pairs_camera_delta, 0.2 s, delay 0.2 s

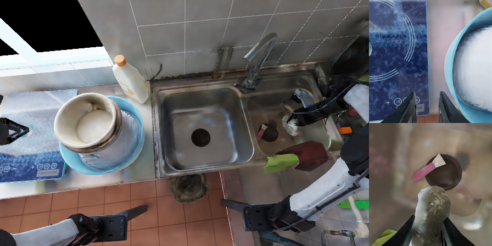R 452 -8 727, -27 32 91, 90 -24 35, 27. L -467 21 489, 11 -4 99, 99 -11 -11, 26. Camera 859, 0 -36 -93

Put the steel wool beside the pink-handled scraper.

R: position x=+15 y=+8 z=+50 rotation rx=+1.5 ry=+1.0 rz=-0.9 grip=-6 | L: position x=+0 y=+0 z=+0 rotation rx=+0.0 ry=+0.0 rz=+0.0 grip=+1
